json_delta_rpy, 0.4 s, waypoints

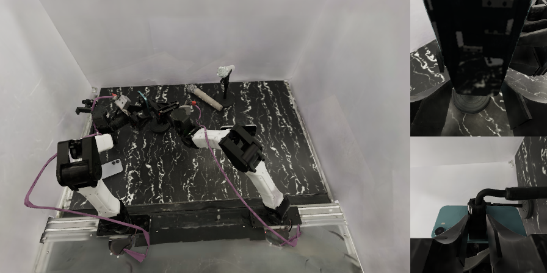R 457 179 200, 85 52 -2, -5 5 -100, 27. L 447 227 165, 62 -78 -6, -78 -63 3, 71. Camera -173 -9 928, 53 -3 -85, -5 -100 0

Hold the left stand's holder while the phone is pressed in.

{"right": {"position": {"x": -19.6, "y": -13.1, "z": 4.8}, "rotation": {"roll": 1.6, "pitch": 0.1, "yaw": -1.8}, "grip": 0.00}, "left": {"position": {"x": 12.7, "y": 24.1, "z": 1.4}, "rotation": {"roll": 0.6, "pitch": -0.4, "yaw": 5.7}, "grip": 0.34}}
